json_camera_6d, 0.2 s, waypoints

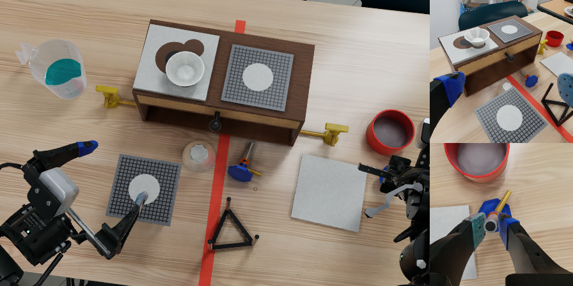R 313 46 854, 15 -17 97, 95 28 -9, 11. L -130 37 687, 68 -58 44, 71 67 -22, 94. Camera 899, 0 -31 -95
{"right": {"position": [0.313, 0.046, 0.854], "rotation": [0.262, -0.944, -0.203, 0.954, 0.285, -0.093], "gripper": 0.011}, "left": {"position": [-0.130, 0.037, 0.687], "rotation": [0.164, -0.462, -0.872, 0.711, 0.668, -0.220], "gripper": 0.094}}

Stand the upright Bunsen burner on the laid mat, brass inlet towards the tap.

{"right": {"position": [0.316, 0.040, 0.839], "rotation": [0.273, -0.938, -0.213, 0.950, 0.298, -0.095], "gripper": 0.000}, "left": {"position": [-0.130, 0.037, 0.687], "rotation": [0.164, -0.462, -0.872, 0.711, 0.668, -0.220], "gripper": 0.094}}
